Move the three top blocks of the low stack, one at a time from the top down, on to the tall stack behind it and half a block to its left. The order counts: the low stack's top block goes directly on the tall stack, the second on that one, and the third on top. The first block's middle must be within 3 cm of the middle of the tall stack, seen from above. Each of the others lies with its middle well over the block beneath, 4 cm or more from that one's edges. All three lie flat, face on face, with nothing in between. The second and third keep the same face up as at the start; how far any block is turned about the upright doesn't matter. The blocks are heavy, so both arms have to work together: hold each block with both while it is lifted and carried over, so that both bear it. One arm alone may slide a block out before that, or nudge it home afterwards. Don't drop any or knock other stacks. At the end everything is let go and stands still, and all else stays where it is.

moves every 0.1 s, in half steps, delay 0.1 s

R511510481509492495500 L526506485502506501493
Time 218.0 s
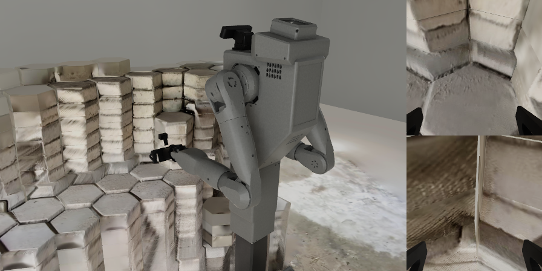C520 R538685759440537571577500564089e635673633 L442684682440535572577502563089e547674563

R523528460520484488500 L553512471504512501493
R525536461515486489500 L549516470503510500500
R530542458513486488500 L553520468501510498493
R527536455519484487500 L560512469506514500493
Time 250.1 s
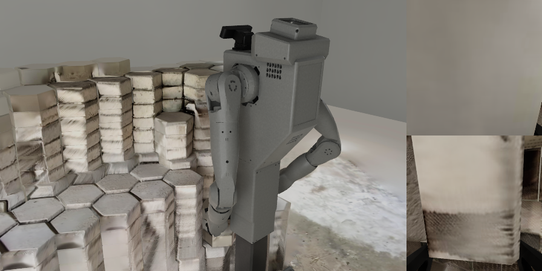C520 R548773713411545512458412521076e657669664 L516780692500525597528593476078e529680574

R498504506 L500496503503500500460
R498504506 L499494504
R498504506 L499496502
R499504504 L499496502
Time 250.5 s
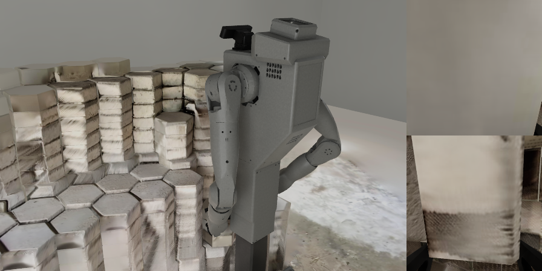C520 R548773713411545512458412521076e657669664 L516780692500524597528593477078e529680574

R498504506
R499504504
R498504506
R498504506
R498504506
R498504506
R498504506
R498504506
R498504506
R498504506
R498506506 L499496502
R498510506 L500494503
R498514506 L500492503
R498516506 L500492503
R496518505 L497492503
R496518505504500495490 L497490503
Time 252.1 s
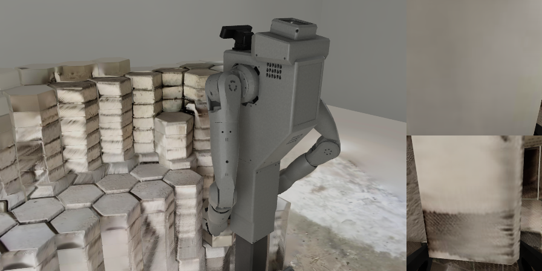C520 R548773714411543512460411522076e657669665 L517779692501524597527593476078e529680574

R495520503504500493490 L496488505
R495522503504500493490 L496488505
R493524502505500491490 L493486505
R493526502505500491490 L492484506504496495490
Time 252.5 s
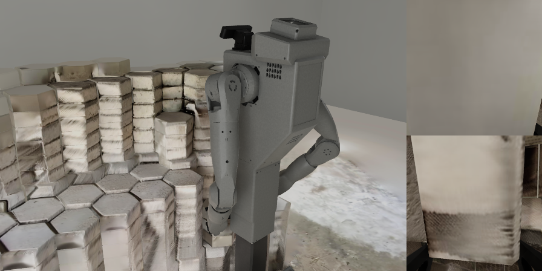C520 R549774714410542512462411524076e656670665 L517779692502525597525593475078e529680573

R492524501506498490490 L492486506504496495490
R492524501506498490490 L491486505504496495490
R490522499507496488490 L489488507502494494490
R490522499507496488490 L488488505504494493490
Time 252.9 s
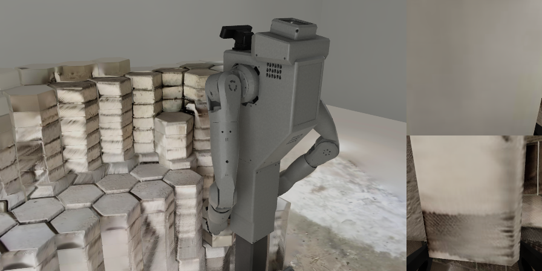C520 R549774715410541513463410525076e656670665 L518779693503525597524594475078e529680573

R490520499507496488490 L488488505505494494490
R488520498507496488490 L488490505505494494490
R488520498507496488490 L489490504504494493490
R488520498507496488490 L489490501502494494490
R488520498507496488490 L489490501502494494490
R488520498507496488490 L486490504505494494490
R488520498507496488490 L486490504505494494490
